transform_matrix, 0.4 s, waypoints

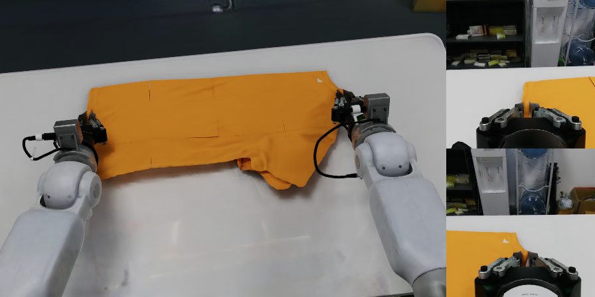R 784 -357 26, 85 -2 -53, -3 -100 -1, 11. L 797 188 24, 85 -2 -53, -3 -100 0, 10. Camera 99 -14 1076, 48 -6 -87, -12 -99 0
right matrix: 0.527 -0.028 0.849 0.784 -0.022 -1.000 -0.019 -0.357 0.849 -0.009 -0.528 0.026; gripper: 0.011
left matrix: 0.527 -0.026 0.849 0.797 -0.015 -1.000 -0.021 0.188 0.850 -0.002 -0.527 0.024; gripper: 0.010

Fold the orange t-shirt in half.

right matrix: 0.529 -0.019 0.848 0.784 -0.017 -1.000 -0.012 -0.357 0.848 -0.008 -0.529 0.026; gripper: 0.045
left matrix: 0.527 -0.029 0.849 0.797 -0.017 -1.000 -0.024 0.187 0.850 -0.002 -0.527 0.025; gripper: 0.045
